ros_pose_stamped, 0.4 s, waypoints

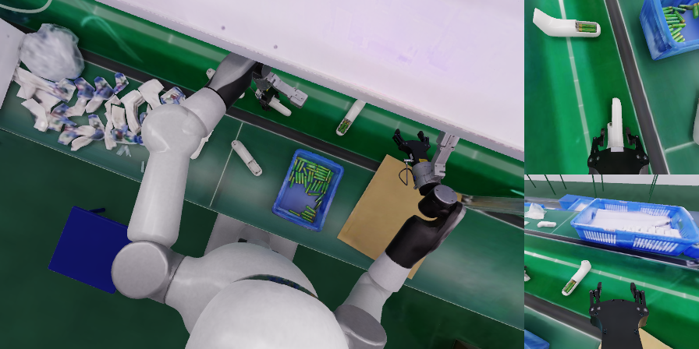R 569 -320 140, 78 25 -57, 28 -96 -3, 69. L 545 144 23, -6 -26 -96, -98 21 1, 51. Camera 252 72 1005, 3 1 -100, 36 -93 0
right_pose: {position: {x: 0.5690, y: -0.3198, z: 0.1396}, orientation: {x: -0.879, y: -0.118, z: -0.456, w: 0.079}}
right_gripper: {position: 0.0694}
left_pose: {position: {x: 0.5453, y: 0.1444, z: 0.0232}, orientation: {x: 0.624, y: -0.769, z: 0.083, w: 0.109}}
left_gripper: {position: 0.0510}

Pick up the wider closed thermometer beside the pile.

left_pose: {position: {x: 0.5468, y: 0.1471, z: 0.0243}, orientation: {x: 0.623, y: -0.772, z: 0.080, w: 0.103}}
left_gripper: {position: 0.0516}
